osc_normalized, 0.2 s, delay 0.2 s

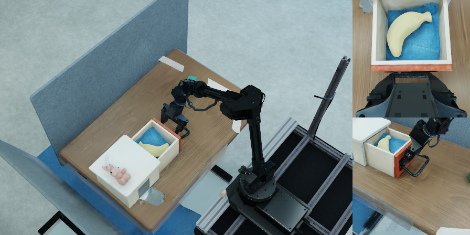R 323 9 74, 0 42 -91, 100 1 1, 53. Camera -193 555 1238, 37 -41 -83, -74 -67 0

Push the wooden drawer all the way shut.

[0.003, 0.172, -0.002, 0.000, 0.000, 0.000, -0.92]
